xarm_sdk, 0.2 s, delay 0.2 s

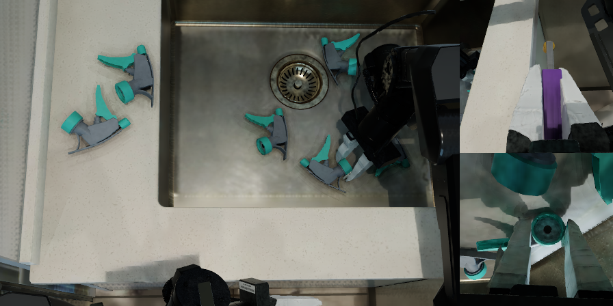R 347 -327 21, -28 31 -91, -93 -31 18, 30. L 124 -156 291, -2 -93 -38, -96 11 -24, 16. Camera 149 -25 1063, 24 -10 -97, -19 -98 5
right.set_servo_cartesian([346.9, -327.2, 20.9, 168.5, 22.2, -75.9])
right.set_gripper_position(254)
left.set_servo_cartesian([123.8, -155.9, 290.9, -147.2, -63.4, -126.7])
left.set_gripper_position(135)

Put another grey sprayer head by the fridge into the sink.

right.set_servo_cartesian([347.3, -325.6, 20.9, 168.6, 22.1, -75.4])
right.set_gripper_position(390)
left.set_gripper_position(0)
